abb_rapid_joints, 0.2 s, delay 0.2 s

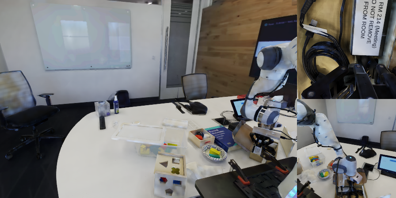R joints -24 56 -14 -112 42 164 -17, 403 -375 22, -1 -1 -100, 83 55 -1, 16. Camera -164 604 670, 90 -28 -35, -29 -96 2
MoveAbsJ [-24.2,55.8,-13.7,-112.1,41.6,164.1,-17.0], vmax, fine, tool0;
g_MoveTo 15.6;

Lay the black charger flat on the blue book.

MoveAbsJ [-23.6,53.1,-14.6,-114.2,41.0,163.0,-16.7], vmax, fine, tool0;
g_MoveTo 0.0;
